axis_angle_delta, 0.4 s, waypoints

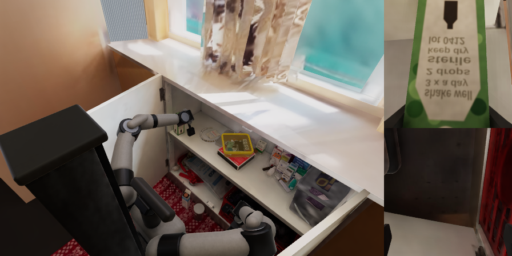R 319 -185 -109, 4 0 -100, 100 -1 4, 89. L 499 431 102, 13 70 -71, -98 19 0, 49. Camera -156 -319 934, 53 52 -67, 71 -71 1

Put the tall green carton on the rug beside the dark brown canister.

left position: -2.4 -3.2 2.3; rotation: 0.03 -0.04 -1.00 5.5; gripper: 4.4
